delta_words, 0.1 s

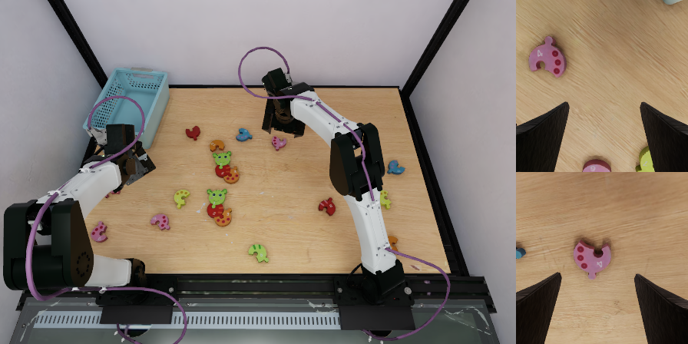R 85 778 608, 8 88 47, 98 2 -21, 78. L -370 767 435, -39 77 50, 78 -1 62, 76. Camera 849, 0 86 50, 100 0 0

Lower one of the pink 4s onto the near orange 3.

R left 3 down 5 away 6 tipaway 1 cw 2 tipright 1 close 1 L left 33 down 3 tipaway 4 cw 4 tipleft 2 open 1
